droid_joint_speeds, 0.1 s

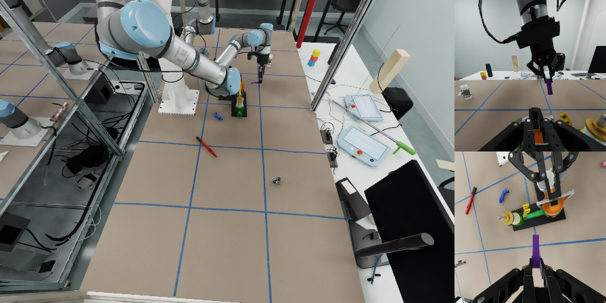R joints 37 -13 58 -111 105 248, 576 29 196, 3 -28 -96, 22 94 -27, 20. L joints -6 -120 -104 -98 -24 -84, 432 92 180, 93 3 -35, 3 -100 -1, 15. Camera 402 -1118 1009, -2 56 -83, 100 6 1

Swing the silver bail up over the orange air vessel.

[-0.02, -0.09, 0.05, 0.33, 0.39, -0.26, 1.00, 0.00, 0.00, 0.00, 0.00, 0.00, 0.00, 1.00]
